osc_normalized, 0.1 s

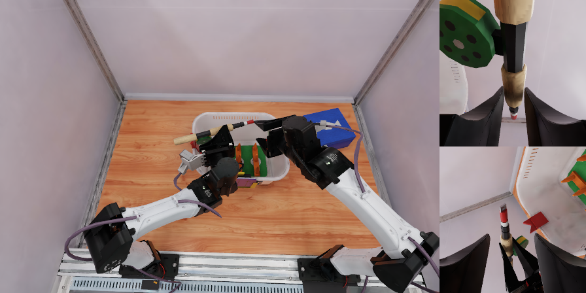R 346 -54 329, 81 29 -51, -48 -16 -86, 55. L 354 59 312, 97 26 -3, 2 2 100, 23. Camera -89 48 970, 51 3 -86, 3 -100 -1

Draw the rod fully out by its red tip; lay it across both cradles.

[0.045, 0.023, -0.016, -0.004, -0.006, 0.009, -0.07, 0.000, 0.000, 0.000, 0.000, 0.000, 0.000, 1.00]
